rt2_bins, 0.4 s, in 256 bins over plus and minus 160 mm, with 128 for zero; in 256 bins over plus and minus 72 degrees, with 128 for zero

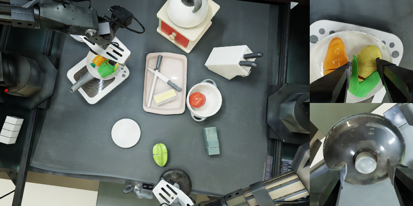R -298 -87 43, -1 1 -100, 58 81 1, 44. L 93 176 86, 1 -1 -100, -44 -90 1, 27. Camera -109 7 709, 12 1 -99, 13 -99 0

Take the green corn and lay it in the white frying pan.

0 128 128 128 128 128 128 65 128 128 137 128 128 128 26
